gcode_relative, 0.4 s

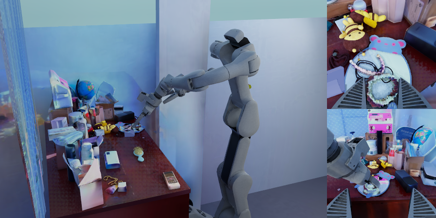R 356 -263 167, 93 -1 -37, -2 -100 -1, 118. L 547 -220 37, 51 -29 -81, -50 -87 0, 65. Camera 1048 1688 853, -32 -88 -34, -94 34 0

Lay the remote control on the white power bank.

T2 G91 G1 X-1.1 Y9.5 Z33.9 A0.0 B0.0 C0.0 S75.3
